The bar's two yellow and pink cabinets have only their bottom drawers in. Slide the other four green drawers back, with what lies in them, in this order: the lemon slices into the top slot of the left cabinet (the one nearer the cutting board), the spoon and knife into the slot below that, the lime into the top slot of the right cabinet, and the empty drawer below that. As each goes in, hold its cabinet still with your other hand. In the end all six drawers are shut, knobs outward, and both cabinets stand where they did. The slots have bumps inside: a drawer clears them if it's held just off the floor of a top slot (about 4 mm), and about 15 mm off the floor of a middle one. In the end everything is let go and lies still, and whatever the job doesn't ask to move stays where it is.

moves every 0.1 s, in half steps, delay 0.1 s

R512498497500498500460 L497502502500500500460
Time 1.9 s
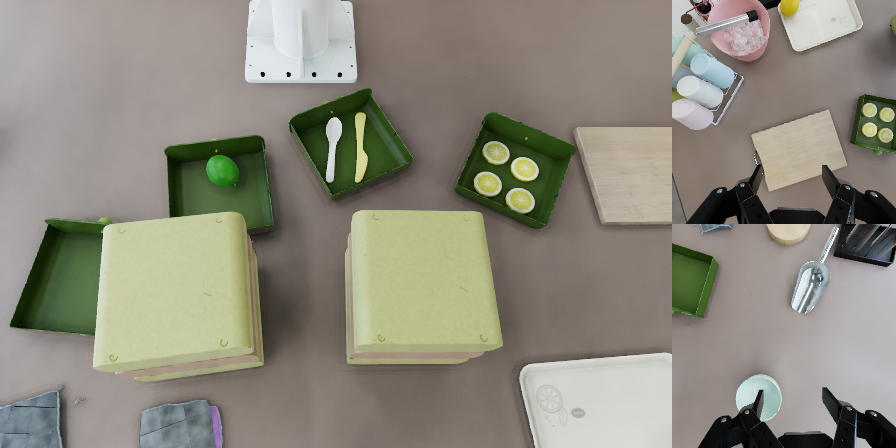C565 R292655353506600499403505475087 L695639358495600499404496527087

R522496494499496498460 L493504504500500500460
R558488488496488498460 L483510510498502501460
R587480480495482496490 L472514516
R634470469493472495460 L456520523496504500470
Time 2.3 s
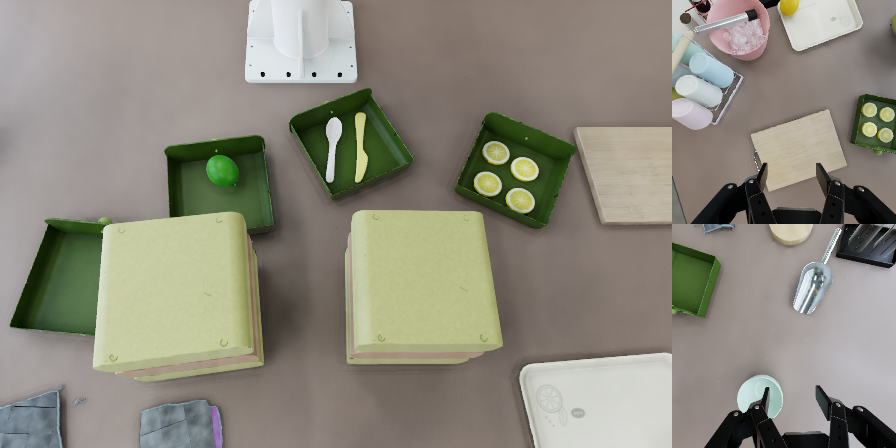C565 R294655352506600499404505473064 L695639359495600499404496527067

R670464462492464493460 L444526530496504500485
R701458456489458493460 L428534539496504500500
R721454451488454491460 L416540546494506501500
R733450449487452489467 L405546555494506501500
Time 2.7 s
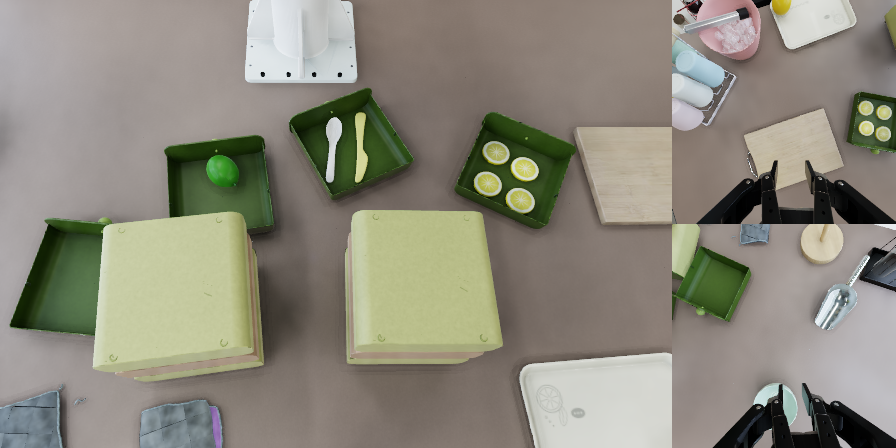C565 R312651348508600496408506461025 L688642362495600497404496528044

R741448449487450489482 L396550560492508502500
R743448450487450489492 L389554564492508502500
R743448450487450489493 L386556566491508501500
R743448450487450489500 L383556565491508501500
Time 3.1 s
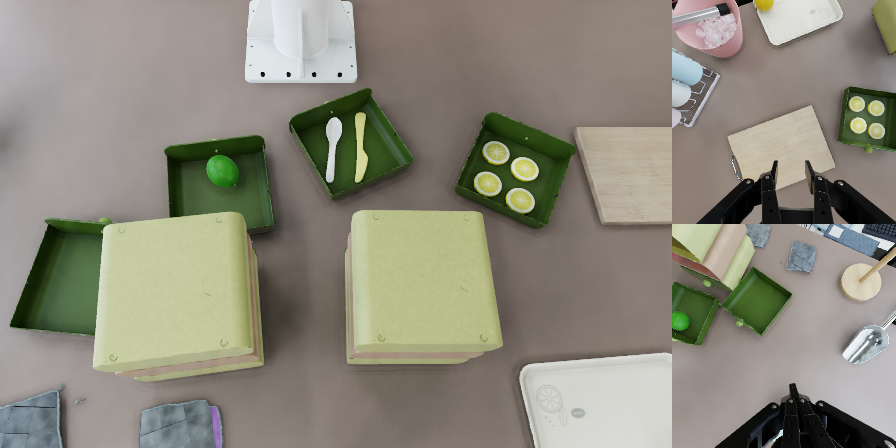C565 R341645341514599493418507443000 L677648369494600495405496531044

R742448451487450489500 L383556565491508501500
R743450450488450491500 L383554565492508502500
R743450450486448492500 L384554567492508502500
R743454450486448492500 L382554568492508502500
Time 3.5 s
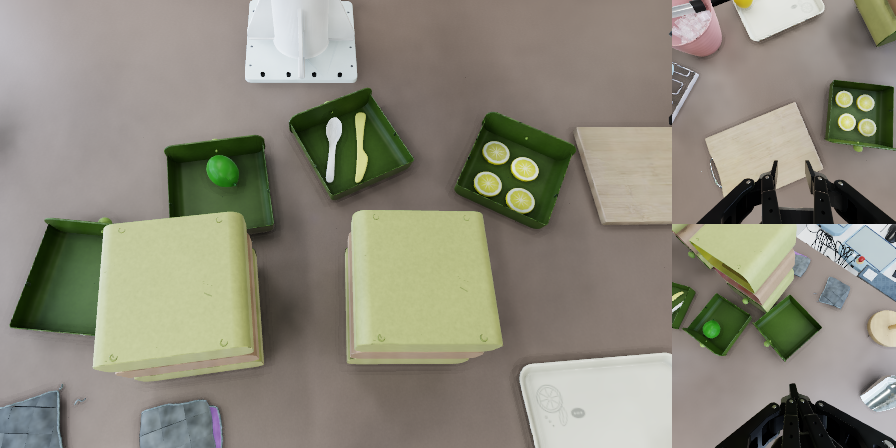C565 R369639335519598492432507427000 L663656377494599491406497535044

R743458450485448490500 L382556568492508502500
R744462447487448489500 L382556568492508502500
R742468448487450489500 L384556567492508502500
R743472445487450489500 L384556567492508502500
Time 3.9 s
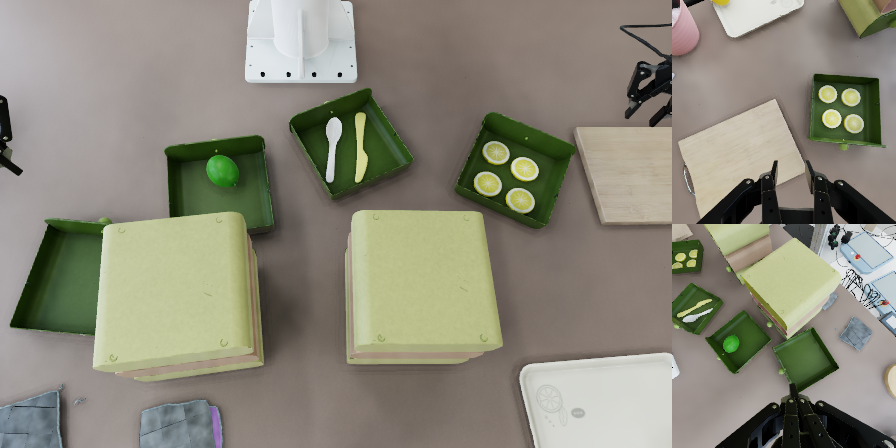C565 R398634328525596491450505414000 L649663385493599489407498538044

R743476445487450489500 L383554565492508502500
R745480444487448489500 L385554564492508502500
R745484444487448489500 L388552562492508502500
R745490444486448492500 L398548559492506502500
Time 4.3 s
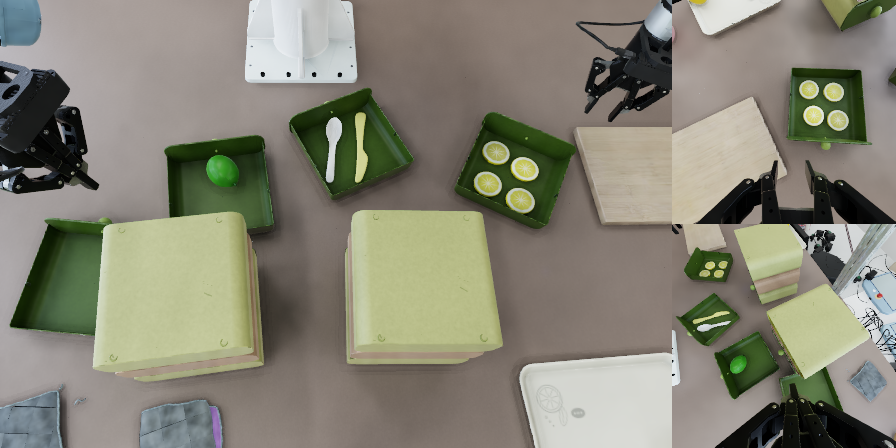C565 R427631321531595491469502405000 L636670393492599486409499541044

R745494444486448492500 L406542554492506502500
R744498443485448490500 L422536545494506501500
R746500442487448489500 L434530538494504501500
R746502442487448489500 L450522529
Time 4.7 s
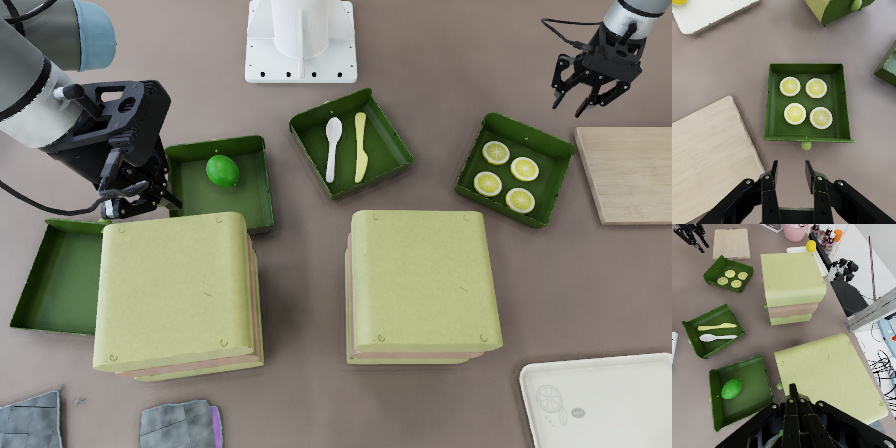C565 R456631314536593493490497401000 L624675399491598483410500543044

R744502443487448489500 L462516522
R740502445487448489500 L476508514
R739502446487448489500 L486504508
R715502452488454491500 L491502505
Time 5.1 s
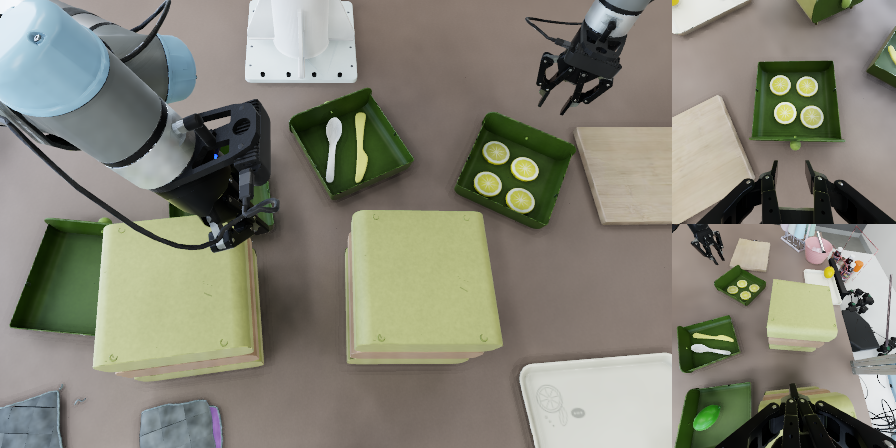C565 R485631307541591497511491401000 L619678402491598482410500544044

R693502458489458493500 L494500501
R649500470492468493500
R613500479494476497500
R574498488496484498500
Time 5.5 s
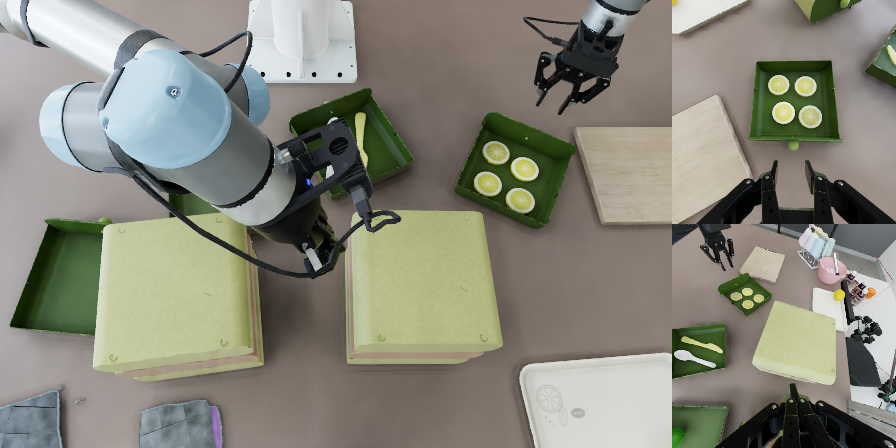C565 R508632301545589500528486405000 L619678403491598481410500544044

R544498493499490498500
R524498498499494498500
R514498501
R508498502
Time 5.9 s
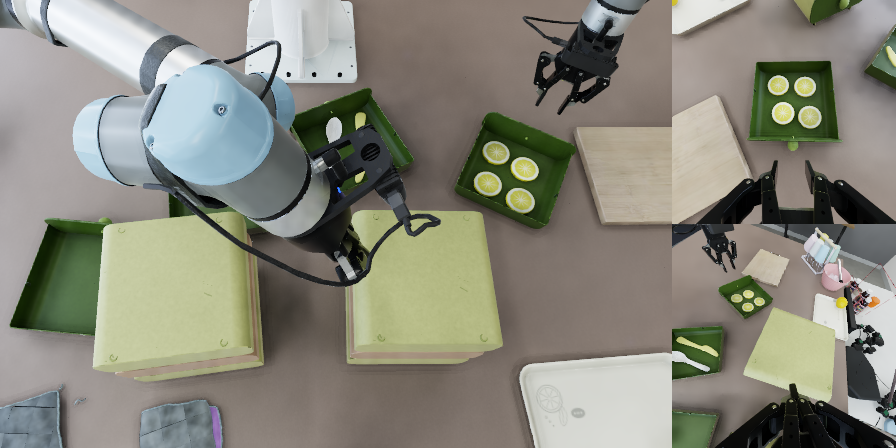C565 R515632299545589501533485407000 L618678403491598481410500544044

R506498503
R504500502
R504500502
hold
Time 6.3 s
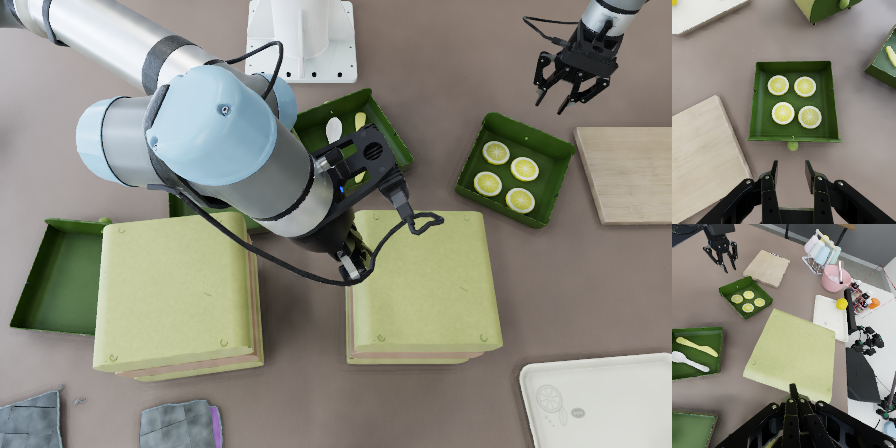C565 R515632300546589501533484407000 L618678402491598481410500544044

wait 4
L499514498
L495528496
L490562490
L482592485
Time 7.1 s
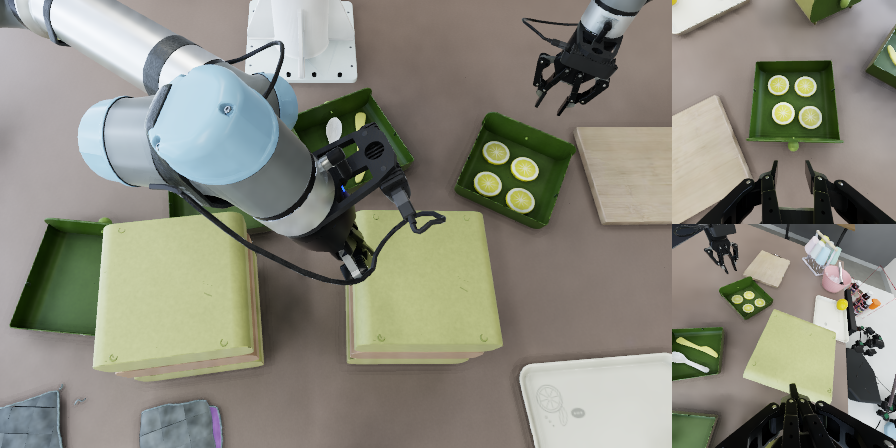C565 R516632300546589501533484407000 L618679402491598481410500544044

L480602481
L480602481500502500500
L483588482
L486574483
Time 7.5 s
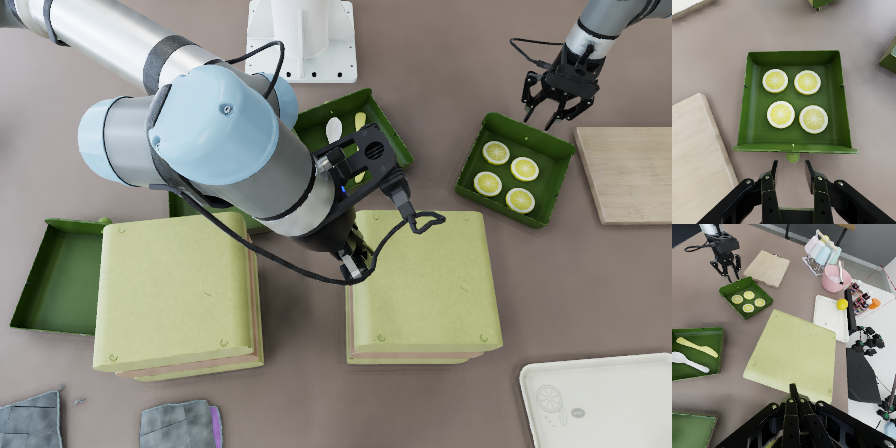C565 R516632300546589501533484407000 L616690400491598481410500544044

L490552487
L492534491
L494520494501500502490
L496510498501500502490
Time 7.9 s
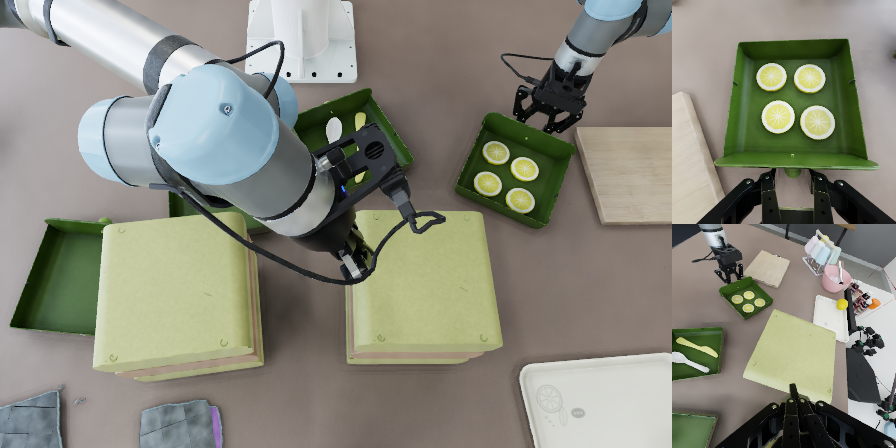C565 R516632300546589501533484407000 L615697398491598481411500545044

L497506499501500502460
L499502498500500500460
L499502498500500500464
L499500498500500500466
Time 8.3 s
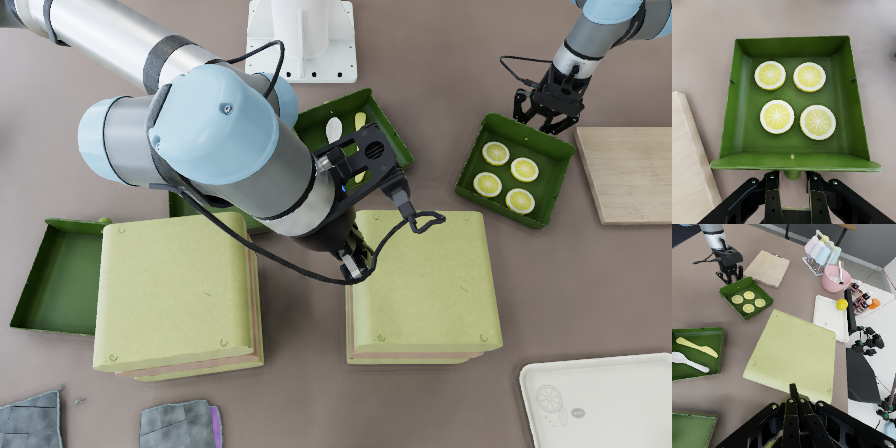C565 R516632300546589501533484407000 L615698398490598482411500545029

L500500500500500500476
L500500500500500500476
L501500502500500500476
hold
R501502497 L501490502
R502504496 L500480500
R508508493 L496454500
R512514489 L487428498500498500490
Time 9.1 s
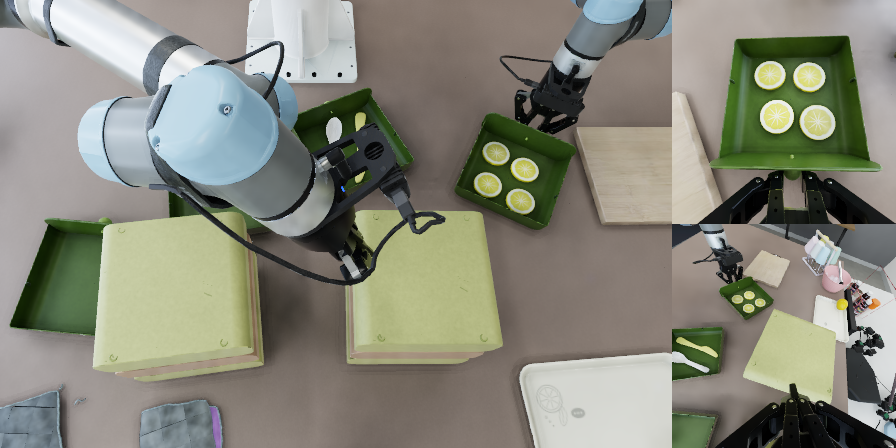C565 R516632300546589501533484407000 L615697398490598482411499545024

R521520484 L467414496500494500490
R527526480 L448406493500490500490
R532532479500502500500 L411410489500484500490
R534534478 L384416486500478500490
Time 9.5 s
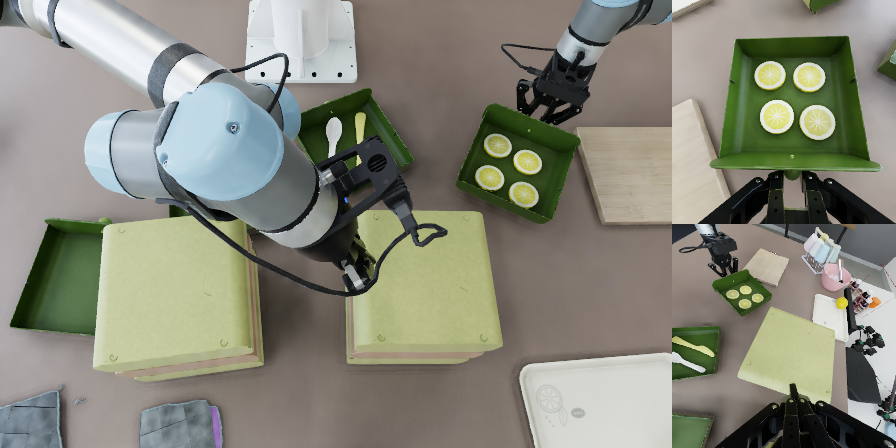C565 R517634298546589501533484407000 L611688398491598482410500543024

R531532482 L354420483498474501490
R527528487 L331424482498470501490
R522524490 L318424480498468501490
R519520493 L311424480498468501490
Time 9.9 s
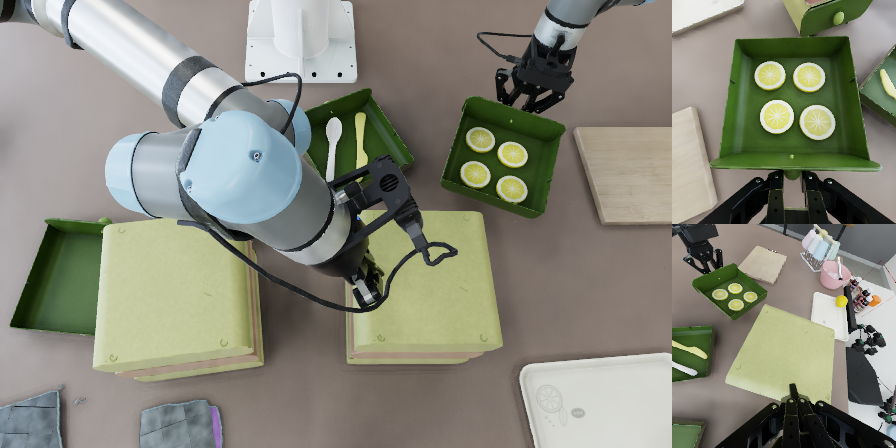C565 R520638295545589501532484407000 L595679395493598481406500534024

R518520494 L309424481498466501490
R517518497 L308424479498466501490
R515516498 L307424482500466500490
R513514499 L306424480500466500490
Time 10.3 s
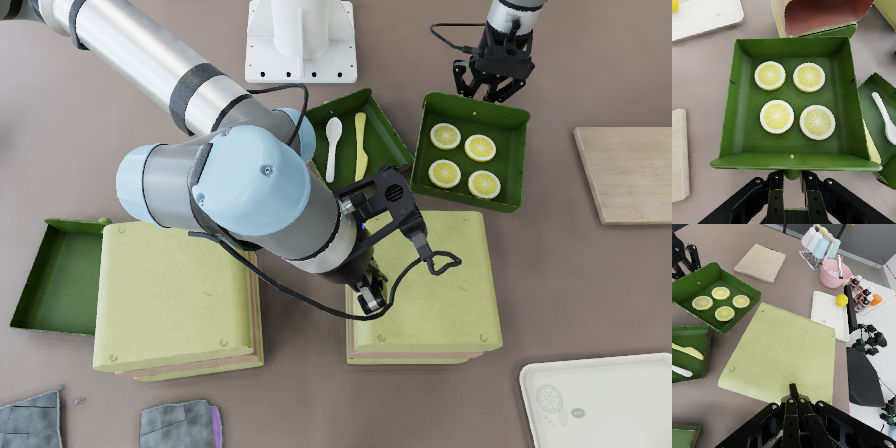C565 R521641294545589501532484407000 L572671393495598479402500521024

R512510500 L317426479500468500490
R510506501 L325430476498470501490
R508502502 L355440468498474501490
R506500503 L381450458498478501490
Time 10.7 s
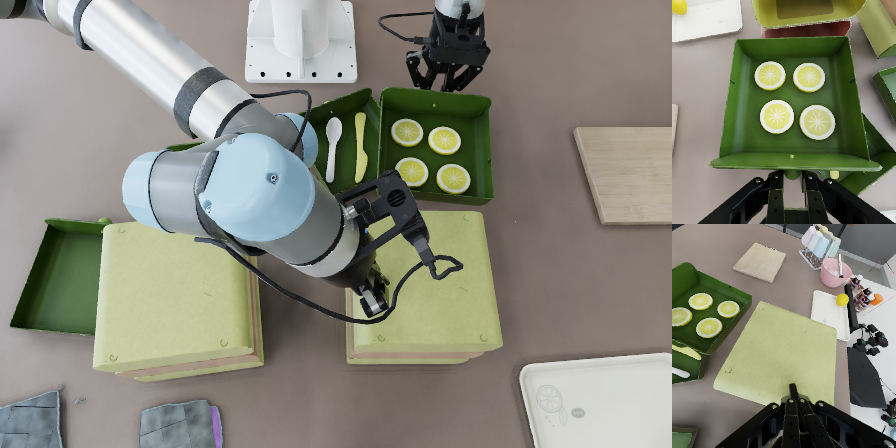C565 R522642293545589501532484407000 L550662390498598479400500507024

R506500503 L419466456500486500490
R506498503 L448478454500490500490
R504500502 L471486466
L486494476
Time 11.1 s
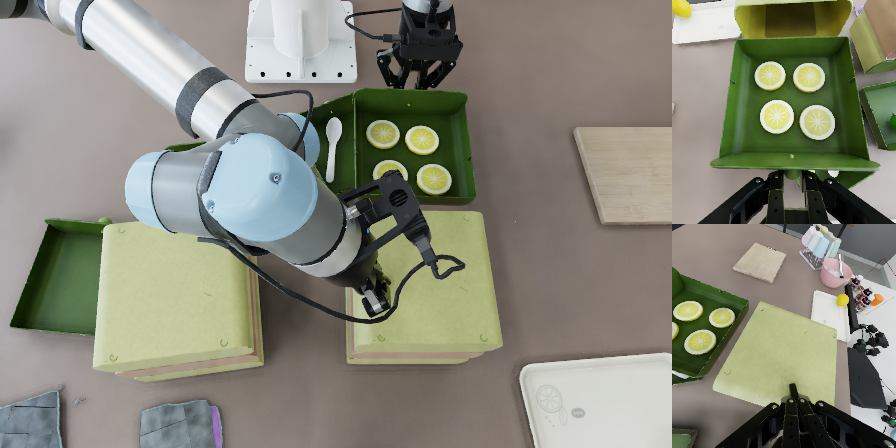C565 R523643294545589501532484407000 L538658385499598478400500500024

L494496485
L498498492
L500498496
hold
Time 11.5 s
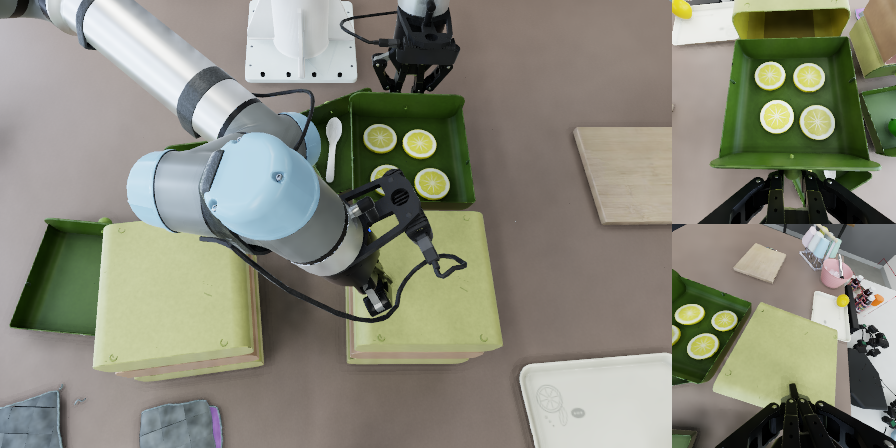C565 R523643294546589501532484407000 L537657383500598478400499499024

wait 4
R500502500 L500500493
R500506500 L501502486
R500508500 L500502472
R500512500 L500502463
R498512501 L500502456
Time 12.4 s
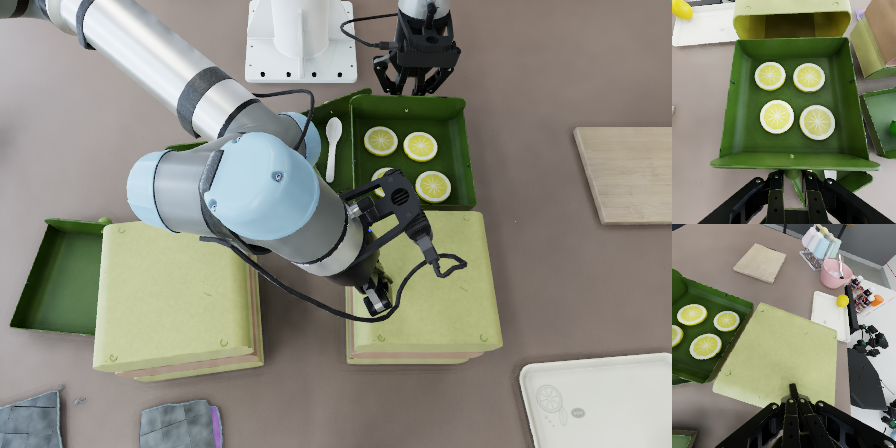C565 R523643294546589501532484407000 L537657381500598478400500499024

R500510500 L500502452
R500506500 L499500454
R500506500 L498500457
R500504500 L498500469
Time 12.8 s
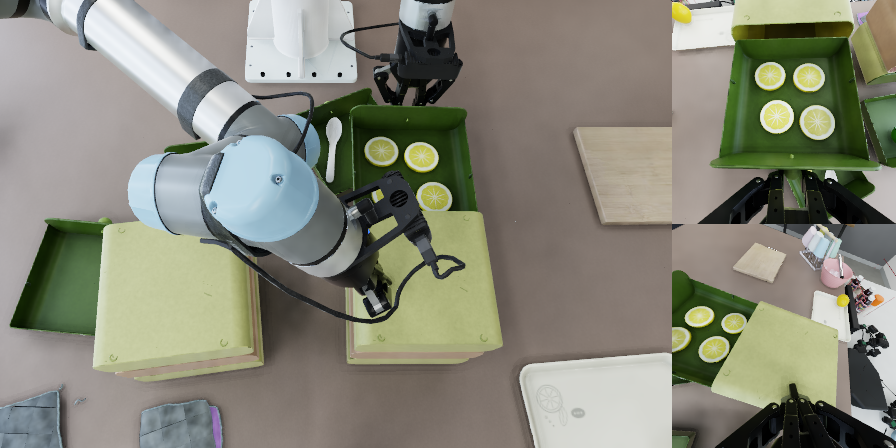C565 R523643294546589501532484407000 L538657376500598478400500499024

R500504500 L500500479
L500500488
L499500494
hold
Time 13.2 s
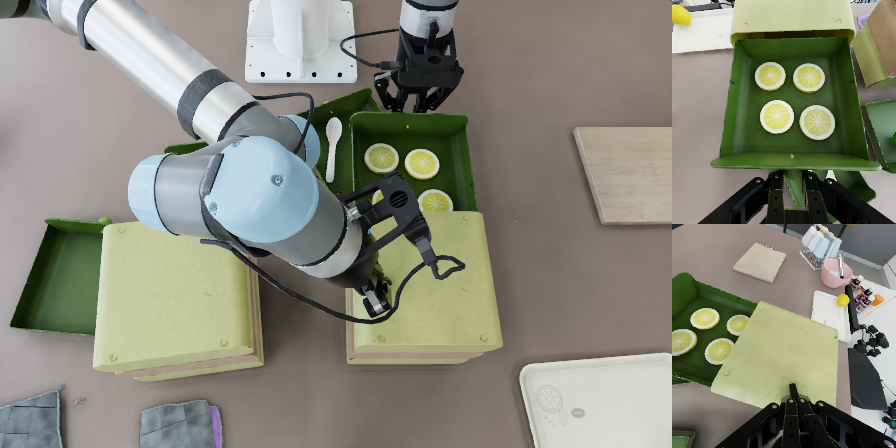C565 R523644294546589501532484407000 L538657373500598478400500499024

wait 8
L500500493
L501500486
L501500462
L501502442
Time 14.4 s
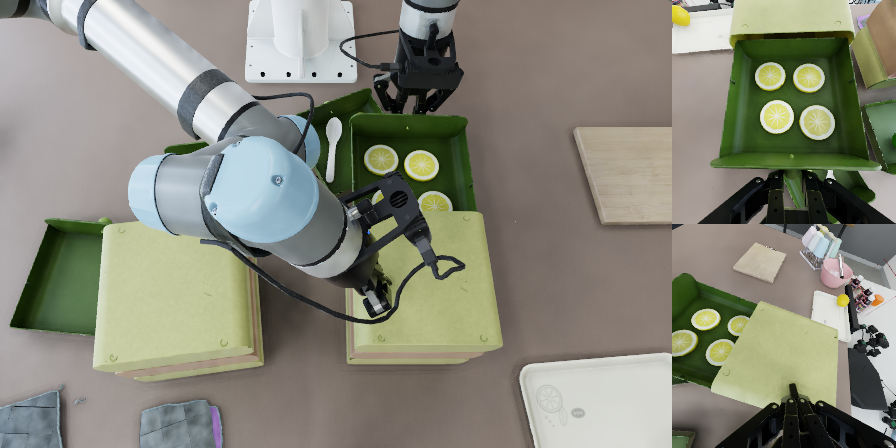C565 R523644294546589501532484407000 L537657372500598478400500499024

L502502420
L502502407
L503500397
L503500392
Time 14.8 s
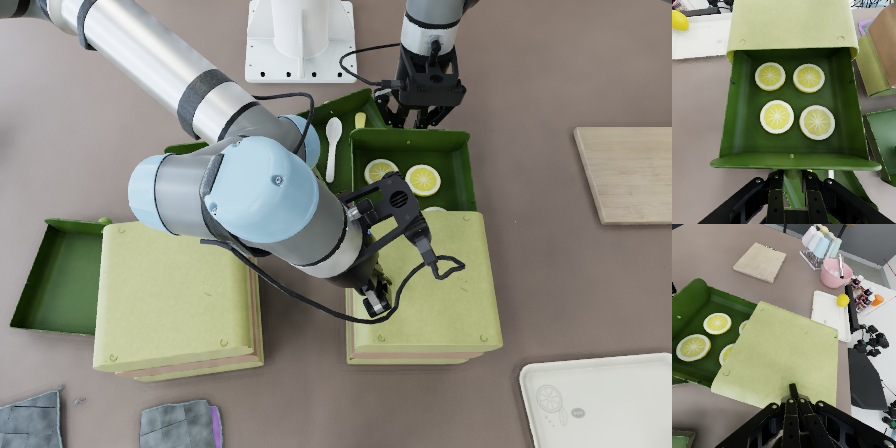C565 R523644294546589501532484407000 L538658364500598478400500499024

L502500391
L502500391
L503500390
L503500390
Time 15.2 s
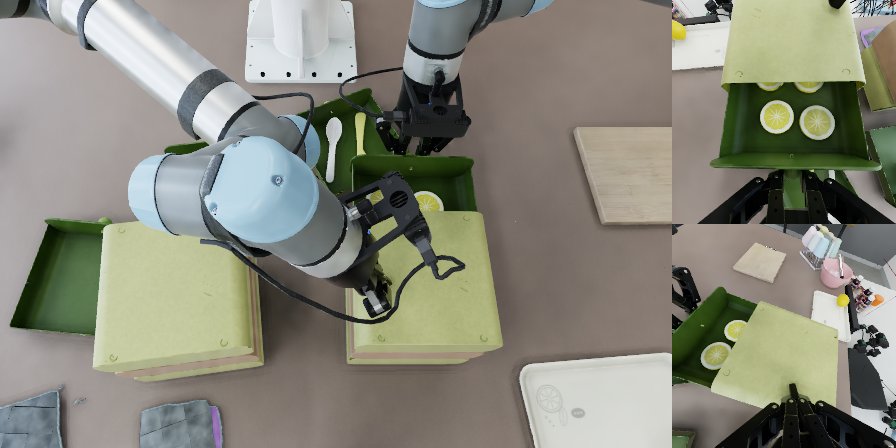C565 R523644294546589501532484407000 L538658351500598478400500499024

L502500395
L502500400
L501500418
L500500433
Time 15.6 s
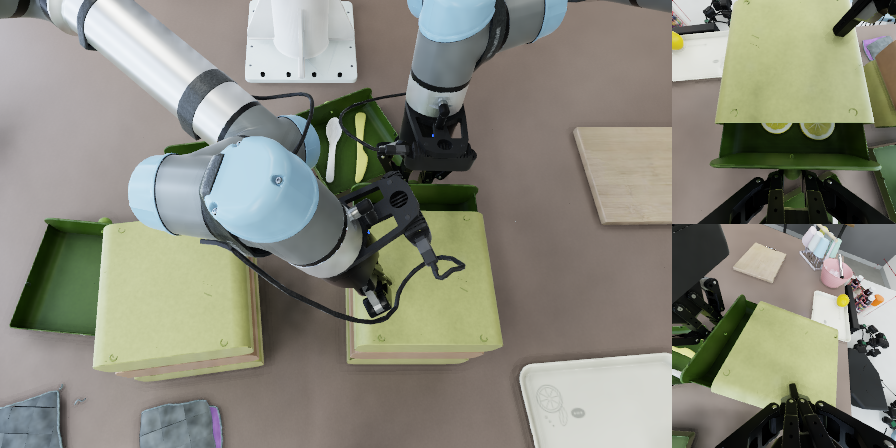C565 R523644294546589501532484407000 L538658338500598478400500499024

L501502446
L502504455
L501504462
L502504467
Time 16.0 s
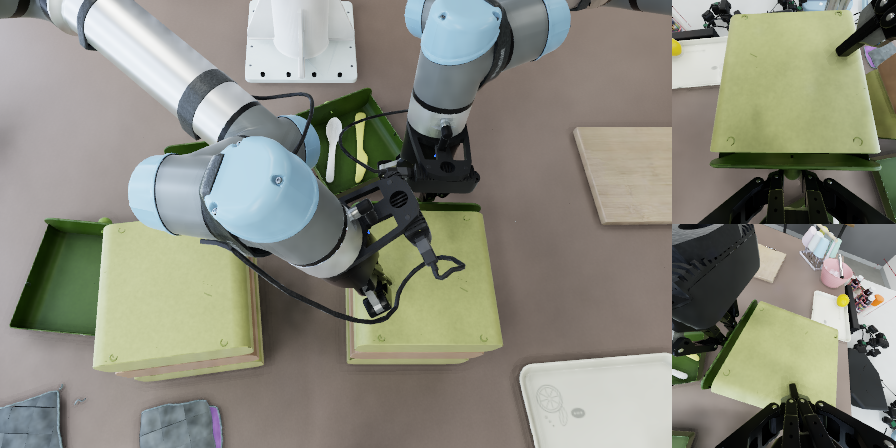C565 R523644294546589501532484407000 L538658331500598478400500499024

L500502477
L500502484
L499500491500500500520
L500500496500500500520
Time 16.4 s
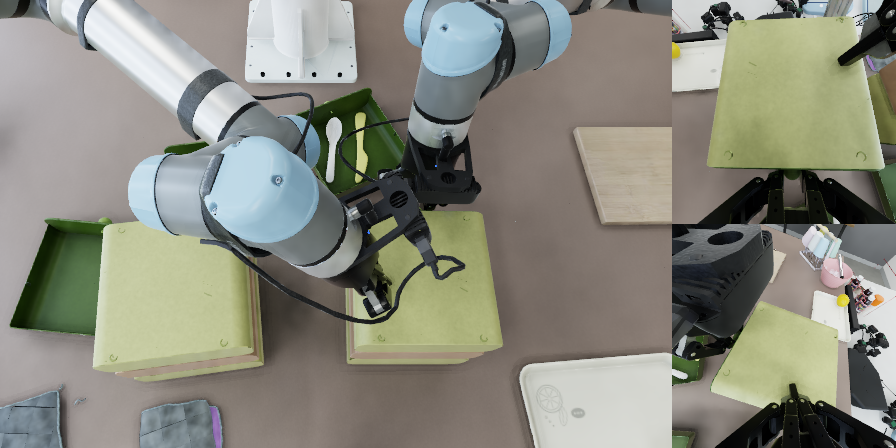C565 R523644294546589501532484407000 L538659328500598478400499499024

R498498501 L501502497500500500520
R498494501 L502502499500500500520
R498494501 L502500499500500500514
R498494501
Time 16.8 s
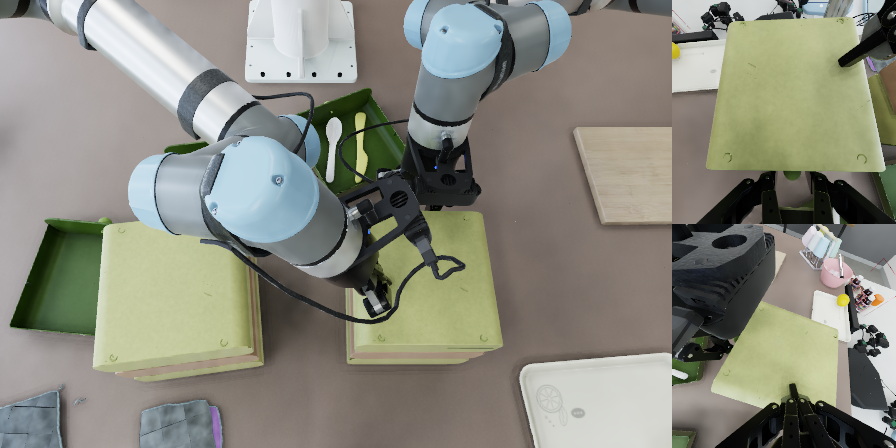C565 R523643294546589501532484407000 L538659328500598478400499499044

hold
hold
hold
hold
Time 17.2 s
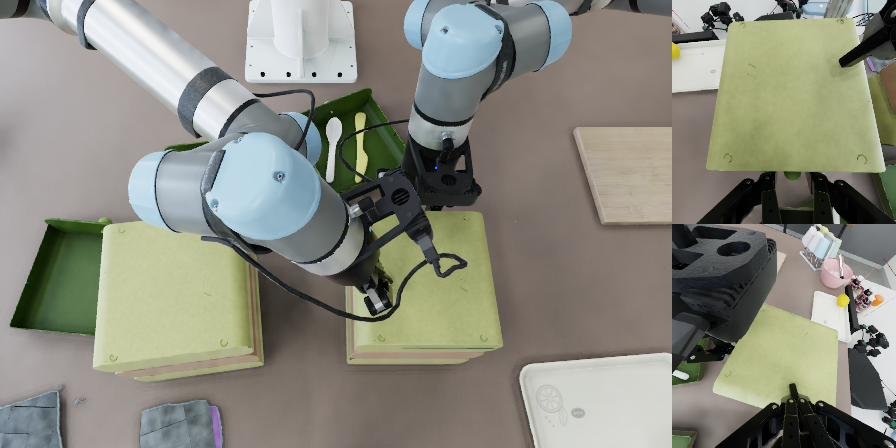C565 R523643294546589501532484407000 L538659328500598478400499499044

L499498514
L500496528
L492494567500498500500
L486496603500496500500
L466508642499486503500
L448522671499478505500
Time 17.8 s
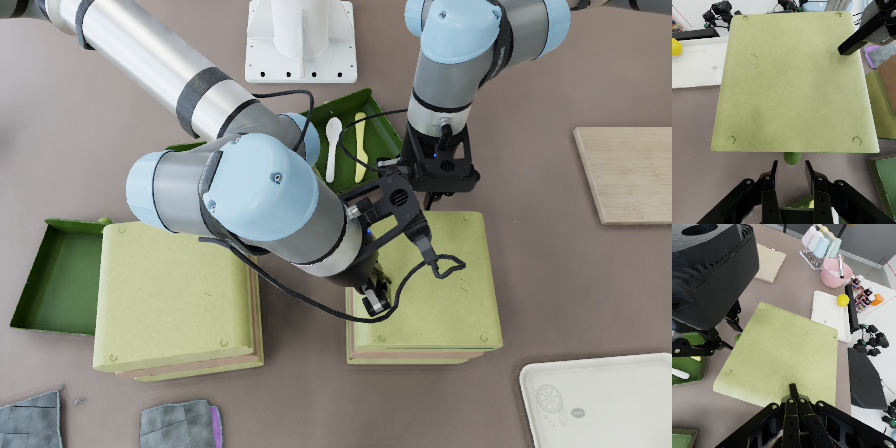C565 R523643294546589501532484407000 L538658334500598478400499498044

L433536691500470507500
L421546703499466510500
L413552709499462510500
L411554713499460510500
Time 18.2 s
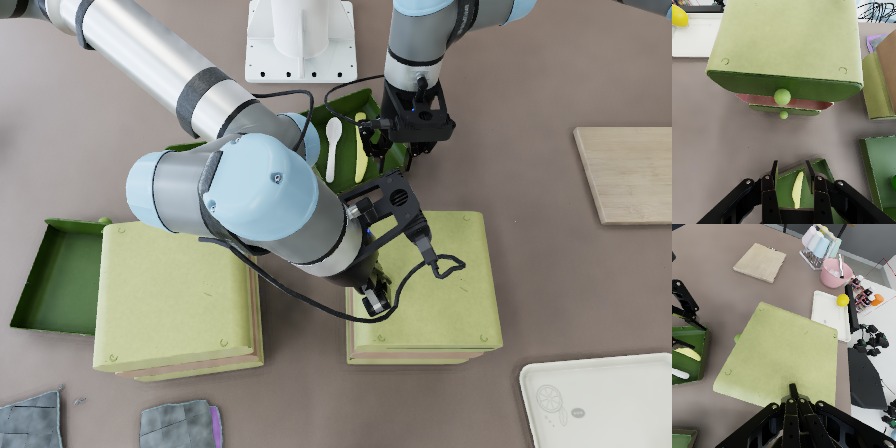C565 R523643294546589501532484407000 L530662355500597478401497487044

L407556715499460510500
L405558716499460510500
L404562714499462510500
L402566714499462510500
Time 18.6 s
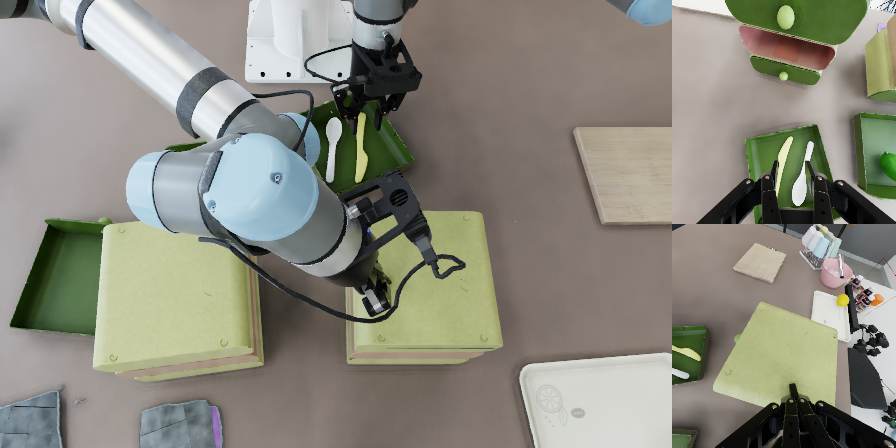C565 R523643294546589501532484407000 L519669380500597477405493471044

L407566695499468510500
L413564677498472508500
L430552639499478505500
L446542607500484504500
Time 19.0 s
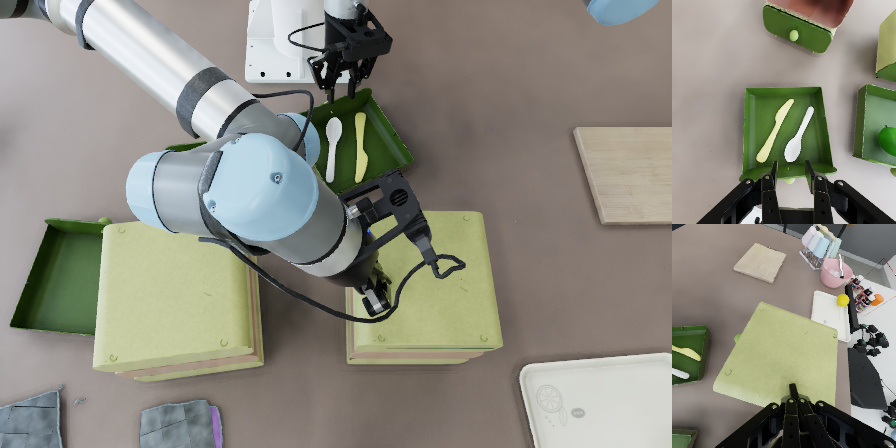C565 R523643294546589501532484407000 L508677404499597476410489458044

L464528569499490503500
L478518543
L486510524
L492504514
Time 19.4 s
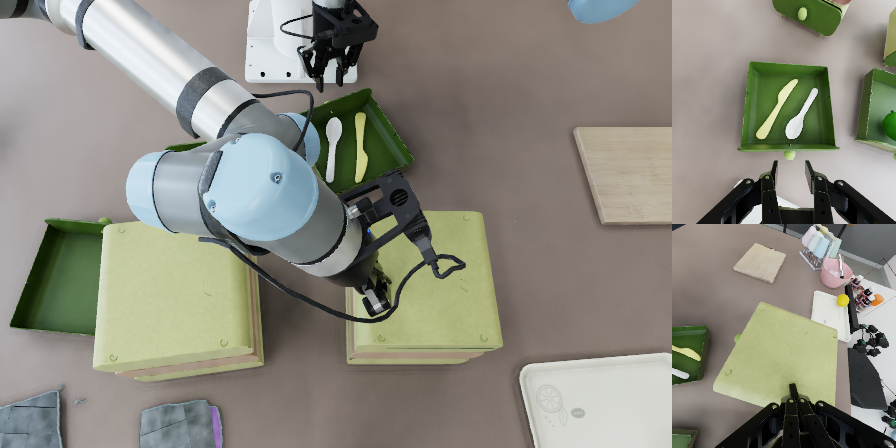C565 R523643294546589501532484407000 L503680413499597476412488453044

L495502507
L496502505
L498500504
hold
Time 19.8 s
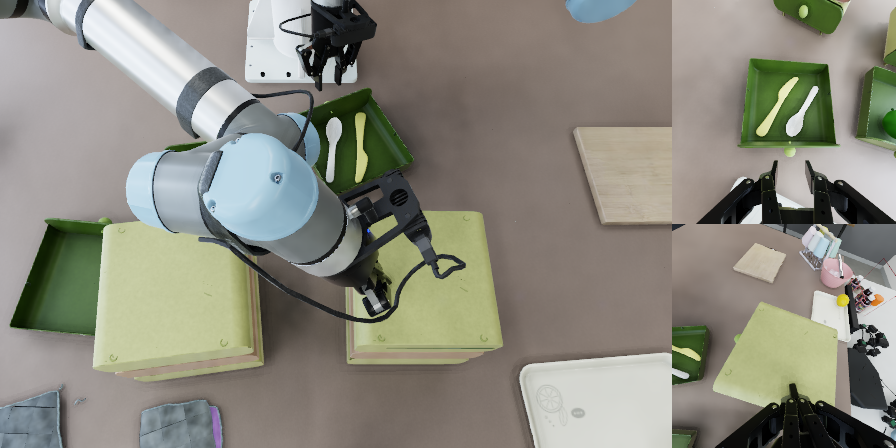C565 R523643294546589501532484407000 L503681415499597476413488453044

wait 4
L500512496
L500522496
L501550490
L501576486
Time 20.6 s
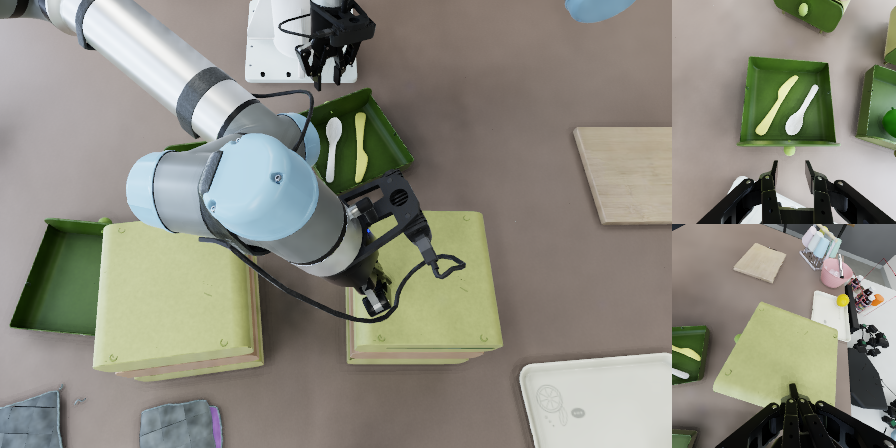C565 R523643294546589501532484407000 L502682415499597476413487453044

L503584482
L504584479
L506574478
L507562480
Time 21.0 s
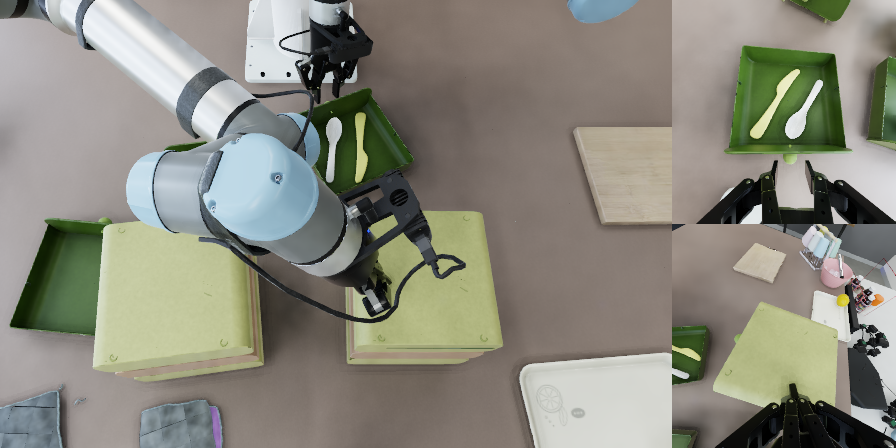C565 R523643294546589501532484407000 L502691413499597476413487453044

L506546483
L506532487
L504520491500502500490
L504510495500502500490
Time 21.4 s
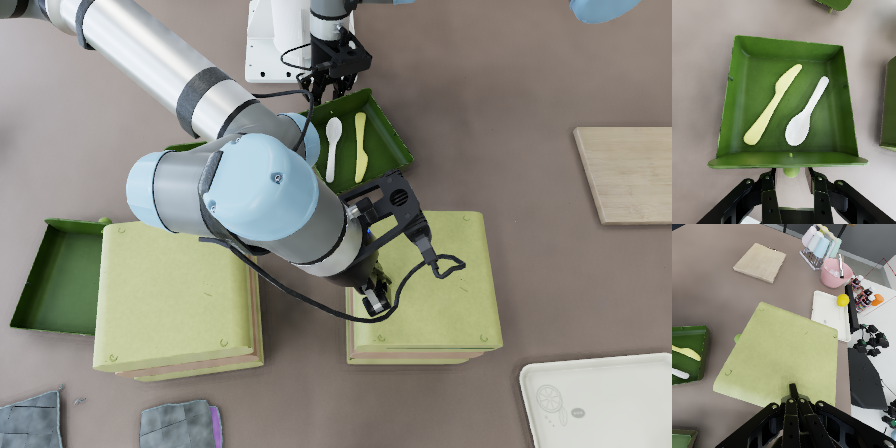C565 R523643294546589501532484407000 L503697411499597476413487453044

L504506495500502500460
L505504497500500500460
L503502498502500499464
L503502498502500499466
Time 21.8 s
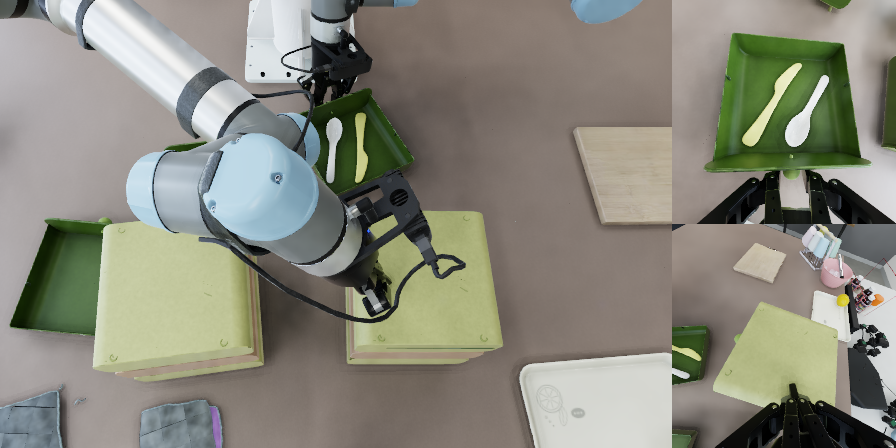C565 R523643294546589501532484407000 L503697411498597476412487454029

L502502499500500500476
L502502499499500498476
L502502499499500498476
hold
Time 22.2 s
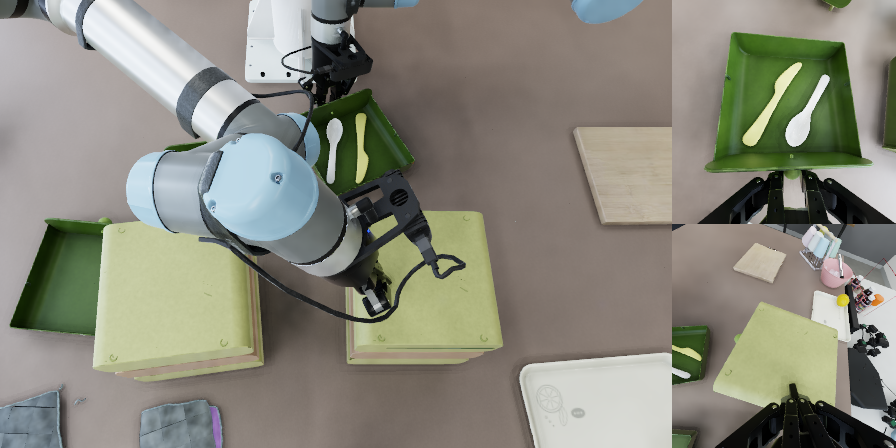C565 R523643294546589501532484407000 L503698411499597476412487454024

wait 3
L503490501
L503482501
L508454498
L509428495500504500490
L523414484500510500490
L538410474500516500490
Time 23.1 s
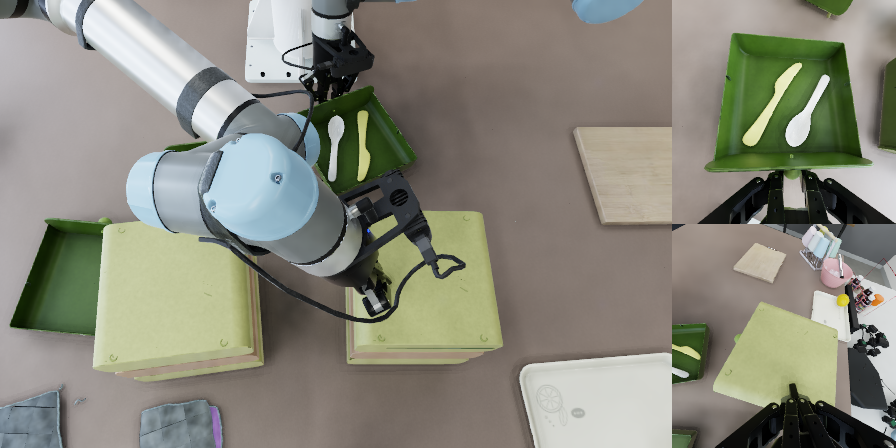C565 R523643294546589501532484407000 L504694410499597476412488454024

L566418458498528501490
L587428443498536501490
L609434428498546501490
L621438418499552503490
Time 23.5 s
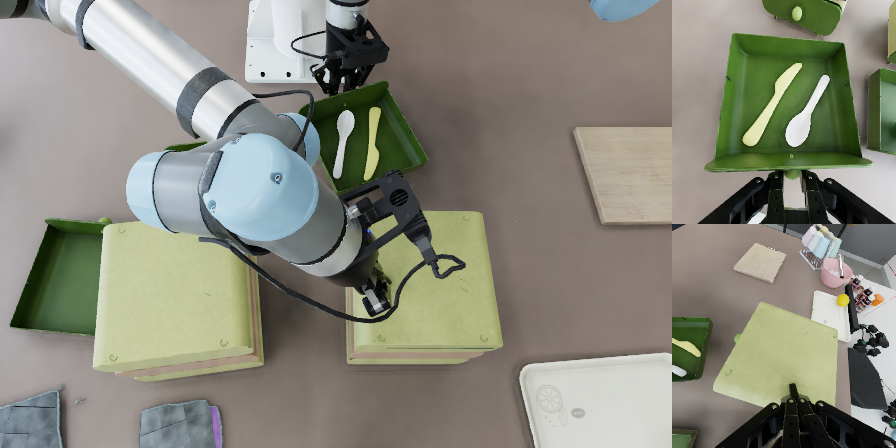C565 R523643294546589501532484407000 L511684406497597476408488463024

L627442413499554503490
L630444409498556501490
L611452408498548501490
L593458409498540501490
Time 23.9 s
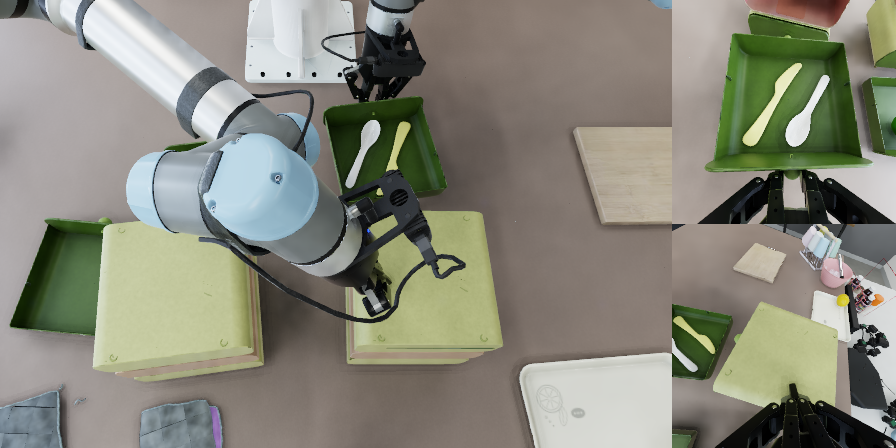C565 R523643294546589501532484407000 L526678395492597477402488484024

L563470422498528501490
L540478433498518501490
L522486455500510500490
L512494472
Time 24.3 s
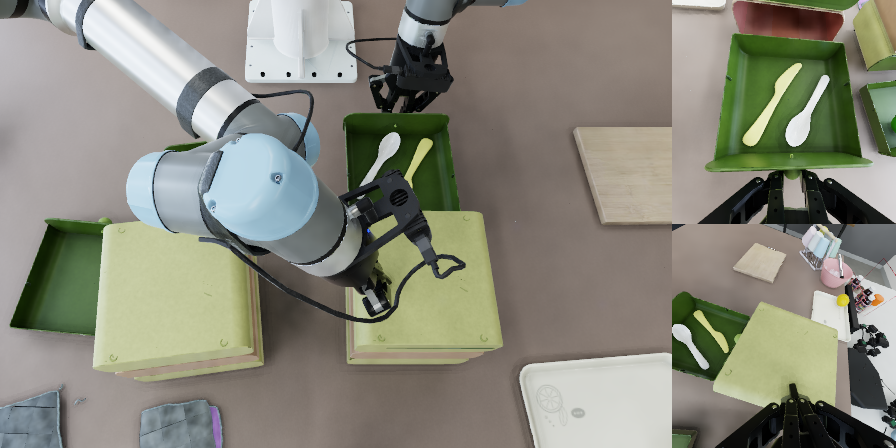C565 R523643294546589501532484407000 L535674385488597478401488498024

L505496485
L500498493
L498498497
hold
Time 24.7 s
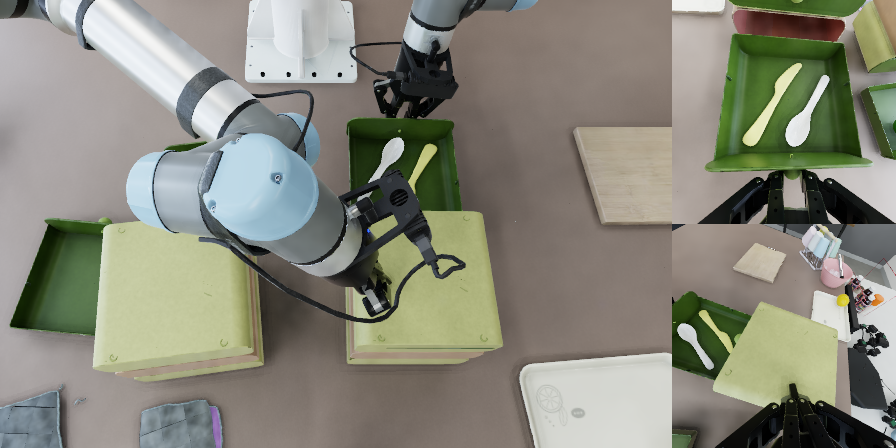C565 R523643294546589501532484407000 L537673383488597479401488499024

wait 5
R500504500 L500500493
R500506500 L501498486
R500508500 L501496474
R500510500 L504496463
R503508501 L505496456
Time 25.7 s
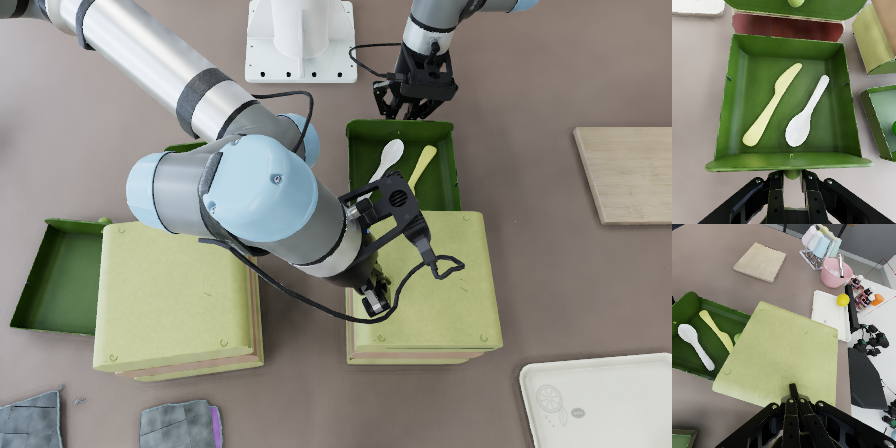C565 R523643294546589501532484407000 L536673381488597479401488499024

R503506501 L504498451
R501506502 L504498454
R501506502 L501498458
R499506503 L500498468
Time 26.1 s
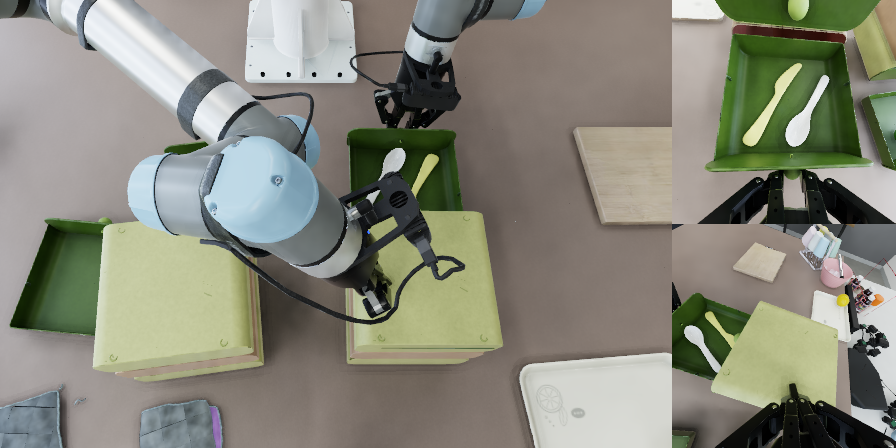C565 R523643294546589501532484407000 L537673376488597479401488499024

R499504503 L500498479
R499504503 L499500487
R499504503 L500500493
R499504503 L500500496
